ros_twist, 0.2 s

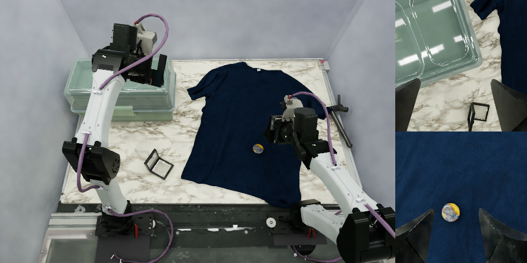R 303 -236 129, 76 23 -61, 17 -97 -15, 59. L 431 204 285, 62 -25 -74, -34 -94 4, 91. Camera -155 38 961, 49 0 -87, -1 -100 -1

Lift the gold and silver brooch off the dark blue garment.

right_twist: {linear: {x: -0.051, y: 0.057, z: -0.101}, angular: {x: -0.16, y: 0.00, z: -0.18}}
right_gripper: {position: 0.059}
left_twist: {linear: {x: 0.000, y: 0.000, z: 0.000}, angular: {x: 0.00, y: 0.00, z: 0.00}}
left_gripper: {position: 0.091}
